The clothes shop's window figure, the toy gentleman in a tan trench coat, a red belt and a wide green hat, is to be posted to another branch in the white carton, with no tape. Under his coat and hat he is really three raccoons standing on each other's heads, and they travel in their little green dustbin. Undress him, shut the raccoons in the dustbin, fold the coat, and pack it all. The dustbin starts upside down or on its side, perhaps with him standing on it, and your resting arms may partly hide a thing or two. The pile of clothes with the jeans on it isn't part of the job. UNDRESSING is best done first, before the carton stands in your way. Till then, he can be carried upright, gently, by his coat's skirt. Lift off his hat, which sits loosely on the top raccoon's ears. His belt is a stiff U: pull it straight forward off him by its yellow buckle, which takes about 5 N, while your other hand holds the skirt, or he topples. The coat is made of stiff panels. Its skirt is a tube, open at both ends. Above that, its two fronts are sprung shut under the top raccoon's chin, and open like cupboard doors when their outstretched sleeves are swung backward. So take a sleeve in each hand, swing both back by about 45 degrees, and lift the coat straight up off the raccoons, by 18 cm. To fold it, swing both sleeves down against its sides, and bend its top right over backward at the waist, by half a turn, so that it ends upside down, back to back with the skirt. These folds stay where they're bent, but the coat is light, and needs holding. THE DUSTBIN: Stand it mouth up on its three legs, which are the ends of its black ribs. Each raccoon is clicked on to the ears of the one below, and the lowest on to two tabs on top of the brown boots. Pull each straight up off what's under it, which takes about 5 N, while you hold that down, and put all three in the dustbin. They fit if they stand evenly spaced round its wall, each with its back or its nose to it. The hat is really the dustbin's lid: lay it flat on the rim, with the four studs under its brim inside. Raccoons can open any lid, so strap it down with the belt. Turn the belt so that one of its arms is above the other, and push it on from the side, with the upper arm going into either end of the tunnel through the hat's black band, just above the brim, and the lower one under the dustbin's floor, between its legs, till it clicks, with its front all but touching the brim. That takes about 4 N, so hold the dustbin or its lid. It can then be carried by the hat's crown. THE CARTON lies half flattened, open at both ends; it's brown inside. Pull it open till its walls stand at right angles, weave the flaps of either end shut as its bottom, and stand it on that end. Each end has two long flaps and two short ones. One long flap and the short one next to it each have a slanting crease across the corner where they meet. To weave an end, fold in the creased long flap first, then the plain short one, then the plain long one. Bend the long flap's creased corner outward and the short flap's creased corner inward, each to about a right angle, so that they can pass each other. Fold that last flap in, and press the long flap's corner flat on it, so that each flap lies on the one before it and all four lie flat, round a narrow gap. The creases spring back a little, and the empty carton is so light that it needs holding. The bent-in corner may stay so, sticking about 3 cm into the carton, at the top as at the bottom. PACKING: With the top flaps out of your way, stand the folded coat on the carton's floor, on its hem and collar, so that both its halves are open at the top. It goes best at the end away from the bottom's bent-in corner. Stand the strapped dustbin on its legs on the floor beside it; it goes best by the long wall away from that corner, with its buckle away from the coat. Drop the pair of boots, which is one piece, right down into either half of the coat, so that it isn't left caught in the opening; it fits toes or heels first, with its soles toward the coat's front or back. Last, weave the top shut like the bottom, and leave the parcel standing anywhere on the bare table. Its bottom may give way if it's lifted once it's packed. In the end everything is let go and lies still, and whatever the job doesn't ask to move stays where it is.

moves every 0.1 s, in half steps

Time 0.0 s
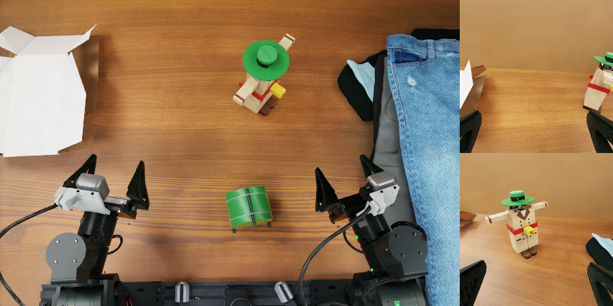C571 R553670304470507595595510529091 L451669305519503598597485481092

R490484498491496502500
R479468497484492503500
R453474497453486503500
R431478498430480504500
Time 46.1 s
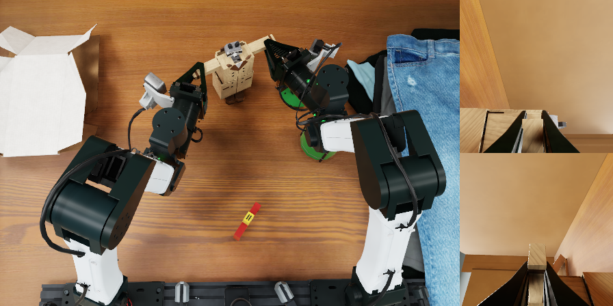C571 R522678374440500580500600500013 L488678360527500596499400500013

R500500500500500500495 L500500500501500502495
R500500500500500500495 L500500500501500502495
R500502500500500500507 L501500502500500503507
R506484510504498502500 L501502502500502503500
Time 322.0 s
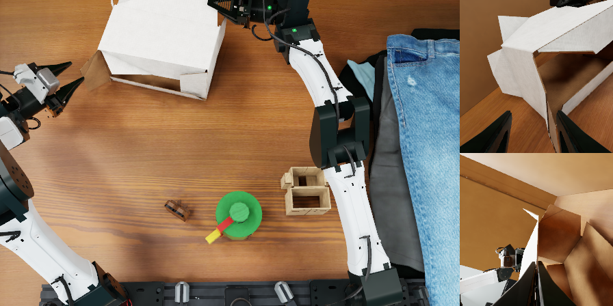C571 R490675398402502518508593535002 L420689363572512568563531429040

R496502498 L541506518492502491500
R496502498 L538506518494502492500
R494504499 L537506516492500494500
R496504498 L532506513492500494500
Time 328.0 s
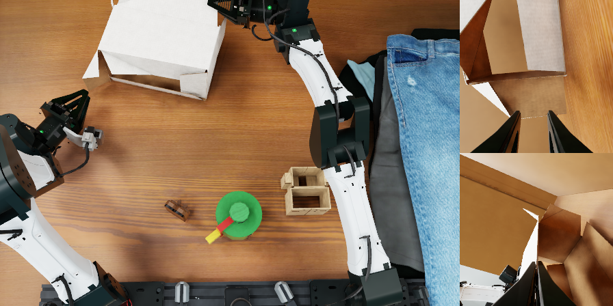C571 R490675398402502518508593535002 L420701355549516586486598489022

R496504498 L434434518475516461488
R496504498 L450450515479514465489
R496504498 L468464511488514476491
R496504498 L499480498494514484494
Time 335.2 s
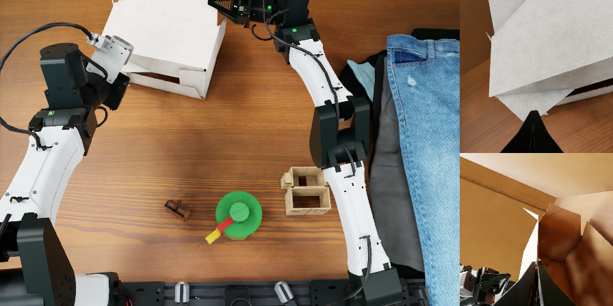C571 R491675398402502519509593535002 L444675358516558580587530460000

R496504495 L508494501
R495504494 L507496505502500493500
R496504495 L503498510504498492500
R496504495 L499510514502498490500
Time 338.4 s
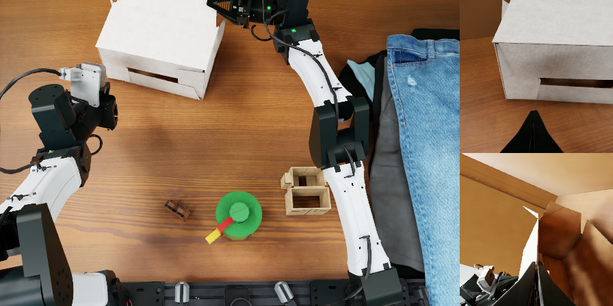C571 R490675398401502517508593536002 L438686352521546586598498478000

L495500488499504506500
R498504501 L496500495
R498504501 L496500495
R498504501 L496500495
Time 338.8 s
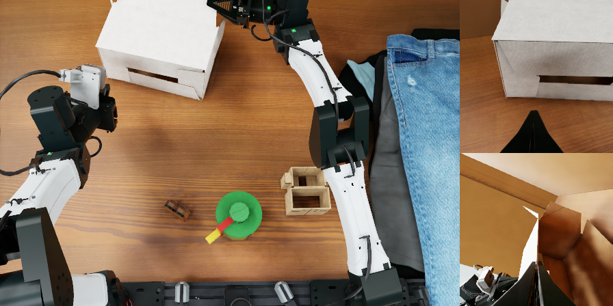C571 R490675398401502517508593536002 L438686351521547586597498477000

R498504501 L495498497
R498504501 L495498497
R498504501 L496498498
R498504501 L496496498
R498504501 L496498498
R498504501 L496496498
R498504501 L496498498
R498504501 L496498498
R498504501 L496498498
R498504501 L496498498
R498504501 L484486516505508503500
R498504501 L474476532508516504500
R498504501 L456496550505532496500
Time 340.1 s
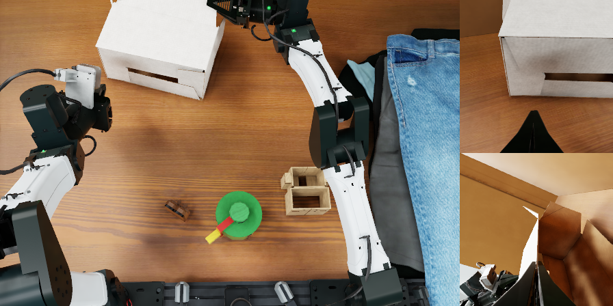C571 R490675398401502517508593536002 L434687353524548585597498474000

R498504501 L448512559504548492500
R498504501 L443534560501562486500
R498504501 L449538558504572483500
R498504501 L458526562513576484500
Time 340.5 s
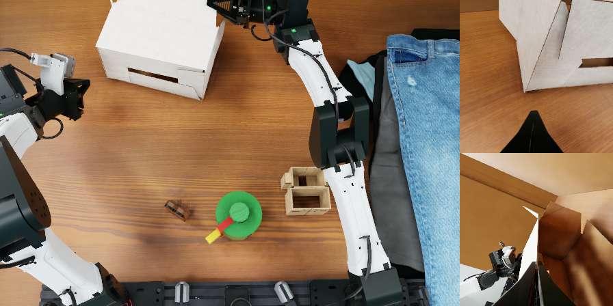C571 R490675398401502517508593536002 L422699361549553569586479454000

R498504501 L462516563523574486500
R498504501 L494500570530562493500
R498504501 L520494580537550500500
R498504501 L533494580531530506500
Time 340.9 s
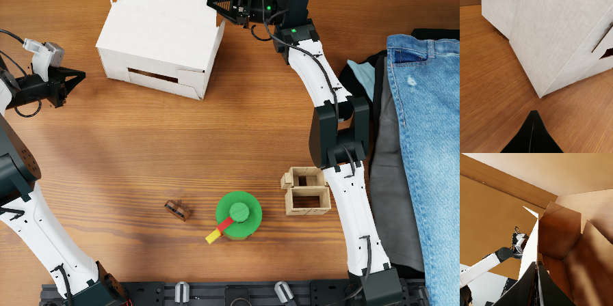C571 R490675398401502517508593536002 L418704370569547555570475433000

R498504501 L534498581522516508500
R498504501 L540504576511508504500
R498504501 L537508573504504499500
R498504501 L534510563
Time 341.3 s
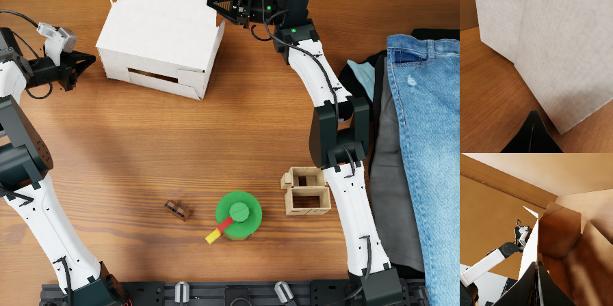C571 R490675398401502517508593536002 L423705381571544554566482427000

R498504501 L533510556
R498504501 L534504531
R498504501 L537498513496498498500
R498504501 L535498502
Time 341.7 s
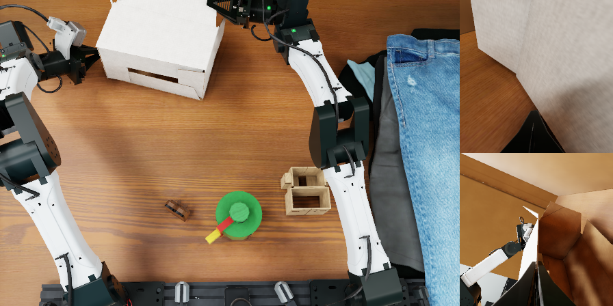C571 R490675398401502517508593536002 L427708385572544554566481428000

R498504501 L533494496
R498504501 L531476503
R498504501 L531466506
R498504501 L531458506507500502500
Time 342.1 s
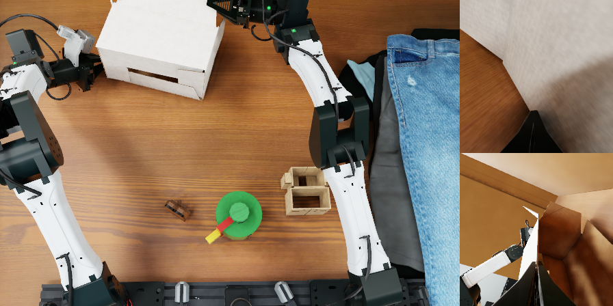C571 R490675398401502517508593536002 L430712383571546553567477429000

R498504501 L530452508507500502500
R498504501 L536452506506502501500
R498504501 L541452505507504499500
R498504501 L544452505507506499500
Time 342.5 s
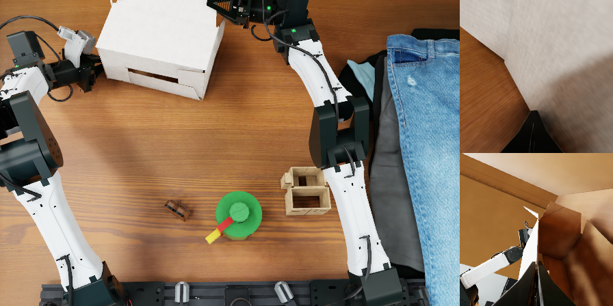C571 R490675397401502517508593536002 L430712383569547555569479431000

R500504503 L545452507506508498500
R500504503 L536464499505508493500
R500504503 L528478493504508489500
R500504503 L528476493505510491500
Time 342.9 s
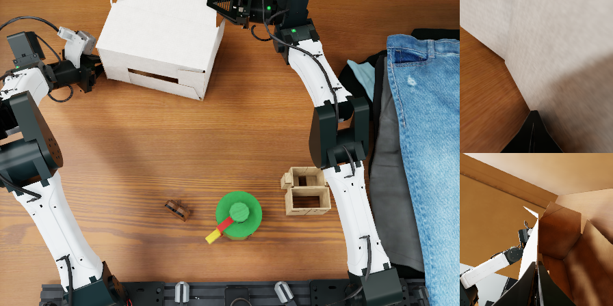C571 R490675397401502517508593536002 L430712383569547555570479431000

R500504503 L528476493502510490500
R498504504 L527476495504508492500
R498504504 L527474498504508492500
R498504504 L527476498505508493500
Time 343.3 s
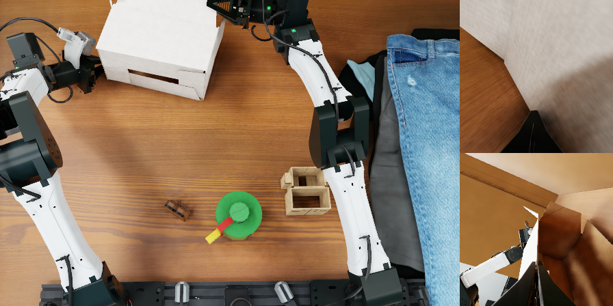C571 R490675397401502516508593536002 L430712382570546555569478431000

R499504506 L527474498505508493500
R499504506 L527476498505508493500
R499504506 L527476498505508493500
R499504506 L527476498505508493500
R499504506 L527474498505508493500
R498504504 L527474498505508493500
R499504506 L527476498505508493500
R499504506 L527476498505508493500
R499504506 L538458505506508495500
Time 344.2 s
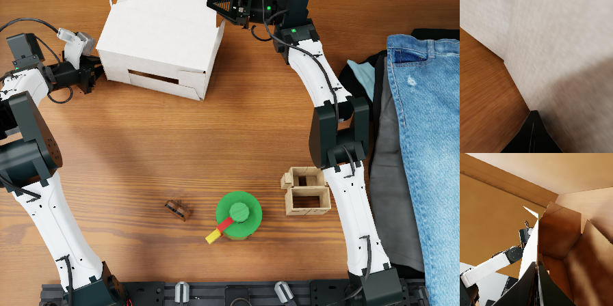C571 R490675397401502516508593536002 L430712382570546555569477431000

R499504506 L547442510510510497500
R499504506 L553444510507508499500
R499504506 L557448509507508502500
R499504506 L560446510508508501500
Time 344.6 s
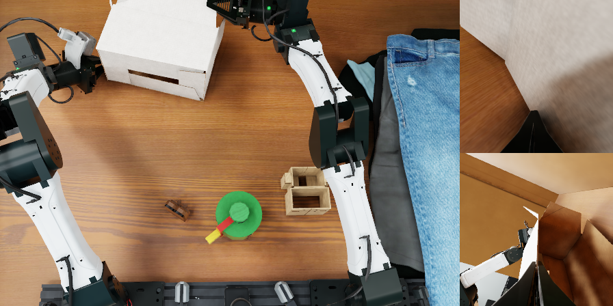C571 R490675397401502516508593536002 L430712382568547556571479433000

R499504506 L563446507509510498500
R499504506 L563448507509512495500
R499504506 L565448506508514494500
R499504506 L554460499507516489500
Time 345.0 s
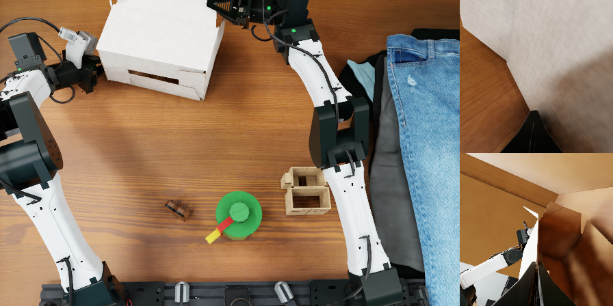C571 R490675397401502516508593536002 L430712382566549557572480434000

R499504506 L545472491506516485500
R499504506 L546472493506516485500
R499504506 L546470493506516485500
R499504506 L547472494505516488500
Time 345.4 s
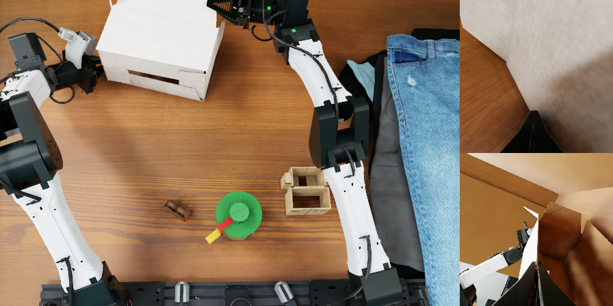C571 R490675397401502516507593536002 L430712382566548557572479434000

R499504506 L547472494505516488500
R499504506 L547472494505516488500
R499504506 L547472494505516488500
R499504506 L547472494505516488500
R498504507 L544472497507514489500
R498504507 L544472497507514489500
R498504507 L544472497507514489500
R499504508 L543472498507514489500
R498504507 L544472497507514489500
R498504507 L543472498507514489500
R499504508 L543472498507514489500
R499504508 L543472498507514489500
R499504508 L543472498507514489500
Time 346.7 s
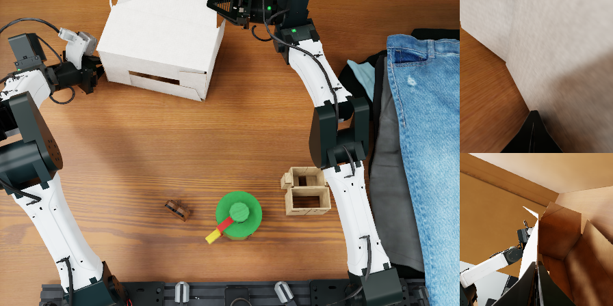C571 R490675397401502515507593536002 L430712382567548557571478433000

R499504508 L543472498507514489500
R499504508500506500498 L540476498505512491500
R499504508500506500498 L533480499505510493500
R498504510500508500498 L527482501505508496500
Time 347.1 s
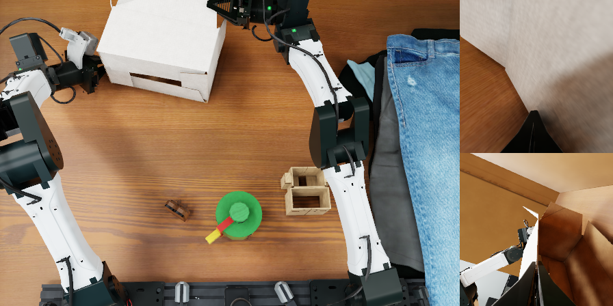C571 R490675396401502514507593536002 L432711381570545555569477432000

R498504510500508500498 L527482501505508496500
R498504510500508500498 L527482501505508496500
R498506510500508500498 L527482501505508496500
R498504510500508500498 L527482501505508496500
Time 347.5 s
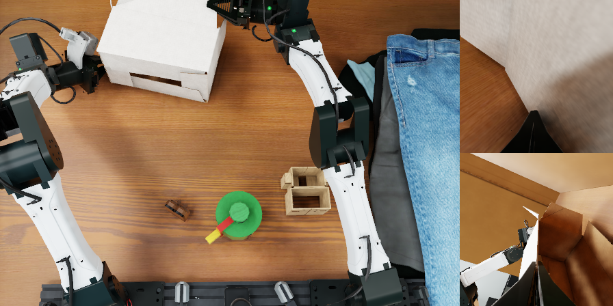C571 R490675396401502514507593536002 L432711381570545555569477432000

R498504510499508498498 L527482501505508496500
R498506510499508498498 L527482501505508496500
R498504510500508500498 L527482501505508496500
R498504510502508499498 L527482501505508496500
R498504510499508498498 L527482501505508496500
R498504510500508500498 L532474504505508496500
R498502510502508499498 L536468506507508496500
R498504510499508498498 L545460510509508498500
R498504510500508500498 L555454509508510501500
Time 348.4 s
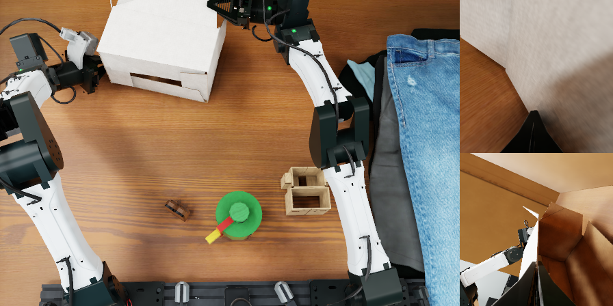C571 R490675396401501514507593536002 L432711381570545556569477431000

R498502510502508499498 L542452507508508501500
R498506510499508498498 L522450505510508499500
R498504510502506499498 L488454505509506498500
R498502510502508499498 L461454506510504499500
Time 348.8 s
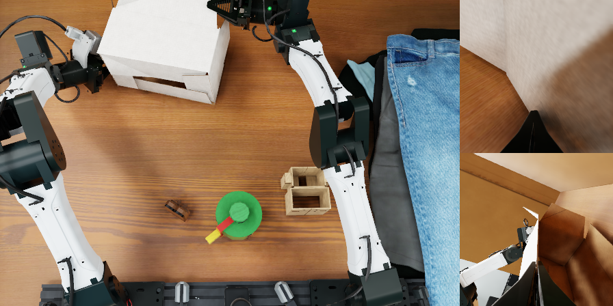C571 R490675396401502513506593536002 L436709380572545552566475430000

R497502513502508499498 L430444507515502503500
R499502514502510499498 L400444502517500504500
R499500514503510500498 L389424486518496509500
R500502516503510500498 L377410478521492516500
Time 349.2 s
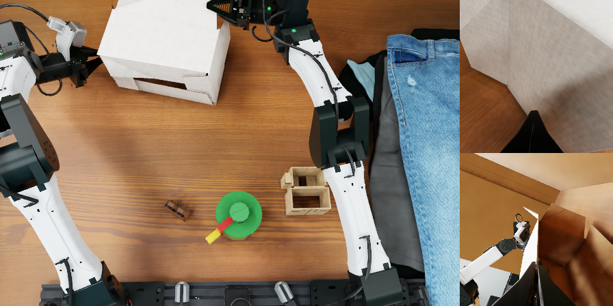C571 R490675396401502513506593535002 L432699379578540549561473426000

R500502516503510500498 L388398456517490520500
R500502516503510500498 L401366450521492525500
R499478508511508501498 L411350444521492532500
R500454503520508502498 L417356439518492537500
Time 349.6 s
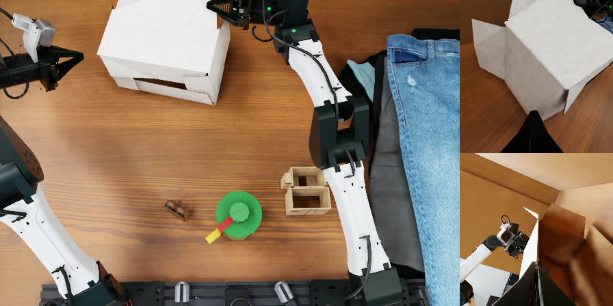C571 R490675396401502513506593535002 L423684368578539549561471427000

R496446485527502498498 L467388423499496540500
R492438468531498497498 L512418412483498543500
R491424455544498497498 L543432402478494552500
R495412450551502496498 L560436397476488559500
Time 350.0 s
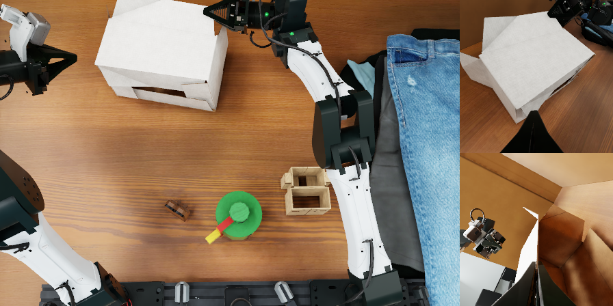C571 R488674390401503510508590544002 L431662352573551546563478425000

R497402450559506495498 L565442394478478560500
R501392455564512496498 L558448392478466558500
R503386451567512496498 L554462393484452553500
R502380446567512496498 L552472397487442547500
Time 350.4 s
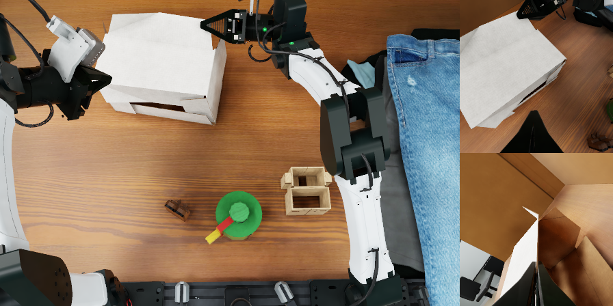C571 R487672381401506510511580559002 L450650335560566546567490426000

R502376443570512496498 L538486411492436538500
R504374442573512497498 L519492432496434529500
R507374442574514498498 L483508467495438522500
R508376444575516500498 L458514496494446518500
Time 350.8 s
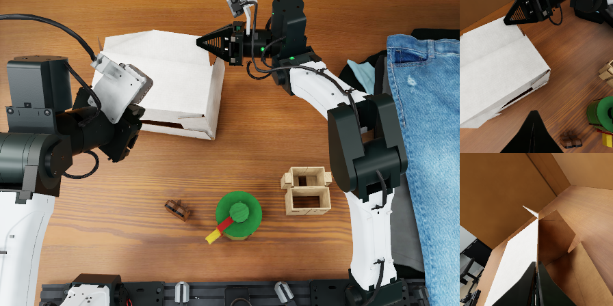C571 R485669367401508509513561578002 L466645317545571554578499437000

R511380444574516498498 L441526520492456515500
R511390444571516498498 L441534526489466512500
R512402443571516498498 L445526525492474512500
R514414442568516498498 L451522525495476512500
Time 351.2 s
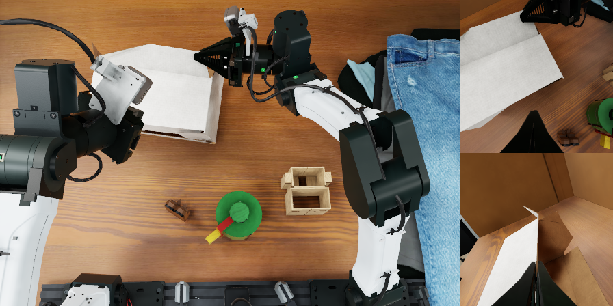C571 R485663354401508512514536592002 L465647317541574553581497441000

R517430442566516497498 L451518523497476513500
R518444443563518497498 L450514521497476513500
R520462446559518495498 L451514523497478513500
R523476450555520494498 L451510523499478511500
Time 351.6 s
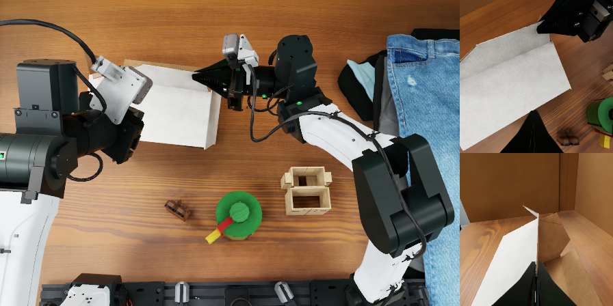C571 R484659341401506513514506599002 L465648317541574553581496442000

R527492454552520493498 L451510523499478511500
R528506458549522493498 L451510523499478511500
R529520463545522491498 L451512523499478511500
R531532466541524489498 L451510523499478511500
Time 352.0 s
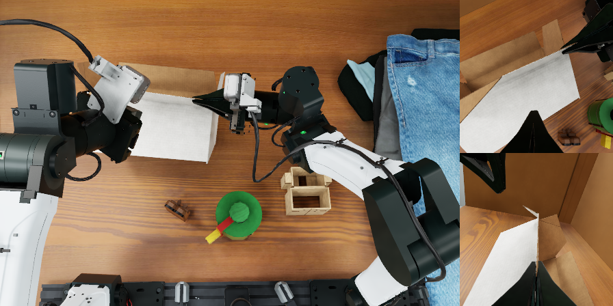C571 R485658328401502513512476596002 L464648317541574553582496443000

R535548470538526489498 L459510519499480511500
R536560475534528487498 L461510519499482511500
R537572482528530487498 L461510519500482513500
R541580487525532487498 L461510519500482513500
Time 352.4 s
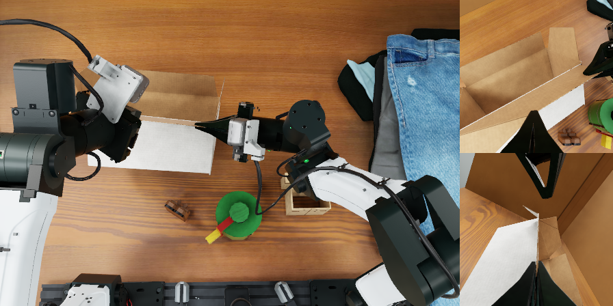C571 R486659316401498513512447584002 L464648318540574553582496443000

R558586501517532486498 L463508518499482511500
R576586512508534485498 L463508518499482511500
R590578529496534485498 L463508518499482511500
R600574539486536486498 L463508518499482511500
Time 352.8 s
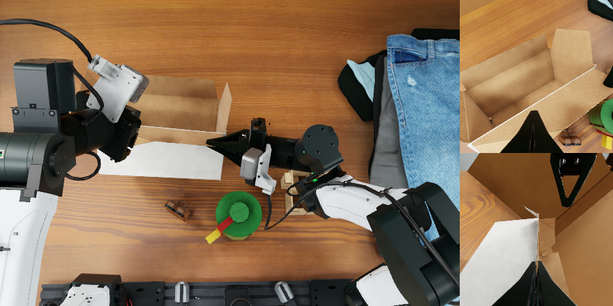C571 R493662311401495514513429569002 L463648318540575553582496444000

R590568542477536488498 L463508518499482511500
R574564535471532490498 L464508517499482511500
R547572531461530491498 L464508517500484513500
R528582531453530490498 L464508517500484513500
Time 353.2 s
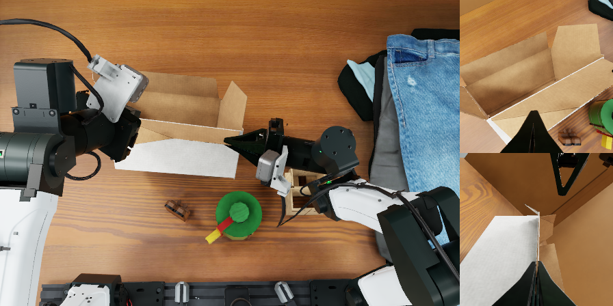C571 R499664312402497517514426566002 L463648318540575553583496444000

R524580532451528491498 L464508517500484513500
R527580532451530491498 L464508517500484513500
R528580534451530491498 L464508517499484511500
R528580534451530491498 L464508517499484511500
R528580534451530491498 L464506517501484510500
R528580534451530491498 L464506517502484512500
R528580534451530491498 L466506515501484510500
R528580534451530491498 L466506515501484510500
R528580534451530491498 L466506515501484510500
R528580534451530491498 L466506515501484510500
R527580532451530491498 L466506515501484510500
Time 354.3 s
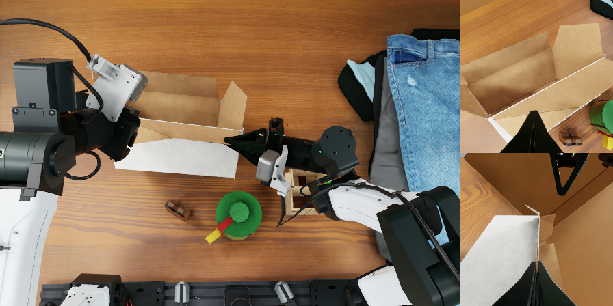C571 R499664312402496517514426565002 L462648318538575554584497445000

R527580532451530491498 L467506514501486510500
R527580532451528491498 L475506511499490508500
R527580532451528491498 L485504507499494506500
R527580532451528491498 L490502506501496504500
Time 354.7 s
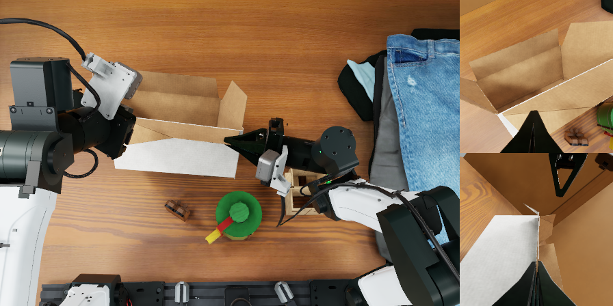C571 R499664312402496518514426565002 L460649319534576555586499448000

R527580532451528491498 L491500505
R527580532451528491498 L493500504
R527580532451528491498 L491500502
R528580531451528491498 L493500504
R528580531451528491498 L493500504
R528580531451528491498 L493500504
R528580531451528491498 L493500504
R527580529451528491498 L493500504
R527580529451528491498 L494500502
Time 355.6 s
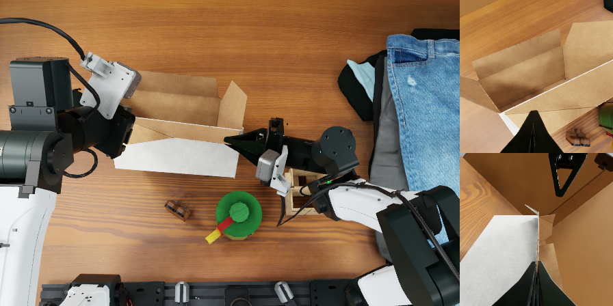C571 R499664312402496518515426565002 L459649320533576556586500449000

R528580531451528491498 L496500501
R528580531451528491498
R500500500500500500498 L500500500
hold
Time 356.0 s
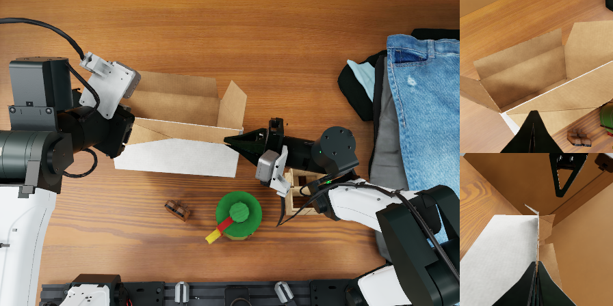C571 R499664312402496518515425564002 L459649320533576556586500449000

R503506503
R507510512486508499498
R508508516484510500498
R508506519483512501498
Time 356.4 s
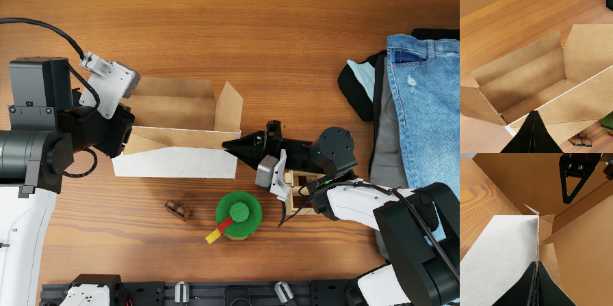C571 R498665310401497513510422561002 L459649320532576556586501450000

R510506521482514500498
R510506521480514501498
R510504521480514501498
R509504524480516501498
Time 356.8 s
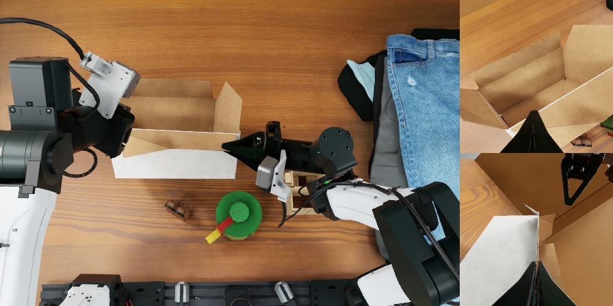C571 R498665310401497511510421561002 L459649320532576556586500450000

R509504524480516501498
R509504524480516501498
R509504524480516501498 L486486509499488498514
R509504524480516501498 L473470520499474498511
R509504524480516501498 L452472533487454490518
R509504524480516501498 L434480540476438484511
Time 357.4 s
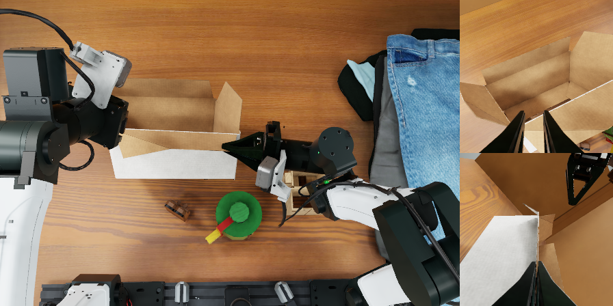C571 R498665309401497511510421561002 L456647322528577557591498458017

R509504524480516501498 L424494543466426479517
R509504524480516501498 L421498545464420475512
R509504524480516501498 L419496544464416475507
R509504524480516501498 L419494544464414475500
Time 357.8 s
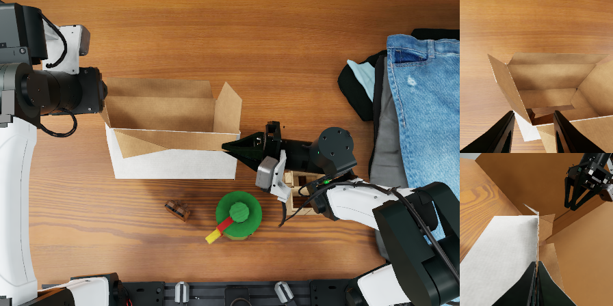C571 R498665309401497511509421561002 L443648329515588545598482503035

R509504524480516501498 L422496544467416476500
R511504525480516501498 L425500544468418477500
R511504525480516501498 L440512537476432481500
R509504524480516501498 L454522536484448487500
